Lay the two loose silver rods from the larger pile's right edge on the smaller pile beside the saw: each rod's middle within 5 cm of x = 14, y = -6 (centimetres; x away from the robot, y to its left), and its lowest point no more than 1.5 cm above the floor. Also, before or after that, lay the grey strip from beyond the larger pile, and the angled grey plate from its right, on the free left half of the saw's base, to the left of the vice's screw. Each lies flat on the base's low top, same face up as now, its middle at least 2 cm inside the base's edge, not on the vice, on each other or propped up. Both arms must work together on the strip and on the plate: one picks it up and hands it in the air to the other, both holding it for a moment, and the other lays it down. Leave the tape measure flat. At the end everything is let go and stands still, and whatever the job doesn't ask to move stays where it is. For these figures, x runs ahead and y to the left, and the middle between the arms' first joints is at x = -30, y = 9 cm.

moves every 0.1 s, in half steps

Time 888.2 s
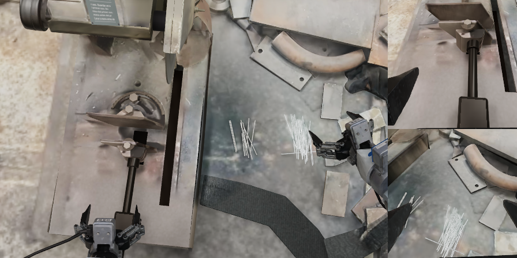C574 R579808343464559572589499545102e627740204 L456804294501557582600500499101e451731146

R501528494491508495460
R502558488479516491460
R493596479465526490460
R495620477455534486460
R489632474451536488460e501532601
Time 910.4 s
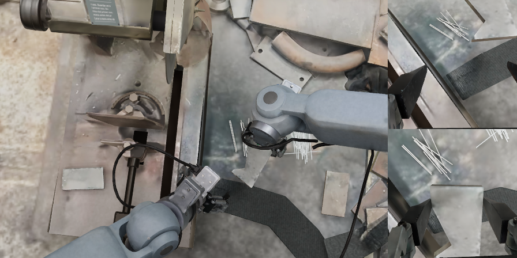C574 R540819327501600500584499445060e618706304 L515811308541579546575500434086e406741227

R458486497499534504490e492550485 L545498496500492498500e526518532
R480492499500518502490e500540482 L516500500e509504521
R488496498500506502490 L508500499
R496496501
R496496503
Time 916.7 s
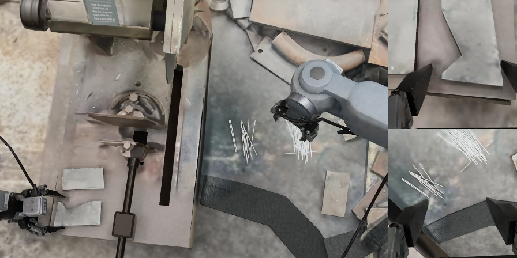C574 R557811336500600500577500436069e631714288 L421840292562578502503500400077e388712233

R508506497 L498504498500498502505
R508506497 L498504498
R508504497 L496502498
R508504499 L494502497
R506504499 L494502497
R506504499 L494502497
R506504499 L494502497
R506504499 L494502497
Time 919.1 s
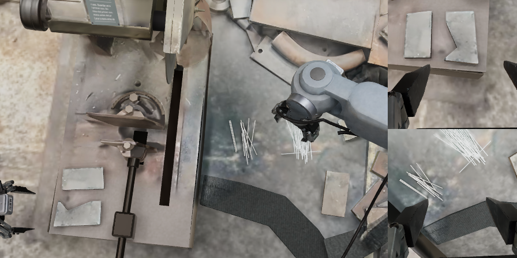C574 R558811336501600500577500436069e631714288 L409817290561579503505500400080e382699222

hold
hold
hold
hold
hold
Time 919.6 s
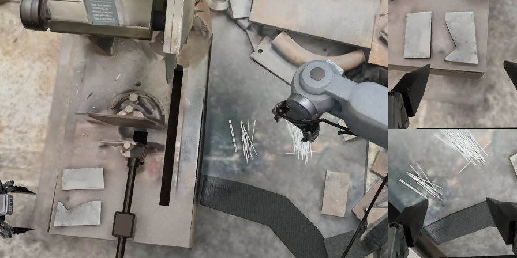C574 R558811336501600500577500436069e631714288 L409817290561579503504500400080e382699222

hold
hold
hold
hold
hold
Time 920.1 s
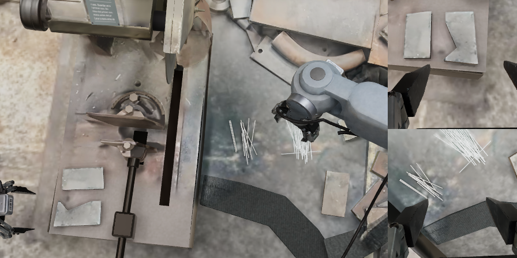C574 R558811336501600500577500436069e631714288 L409817290561579503504500400080e382699222

done
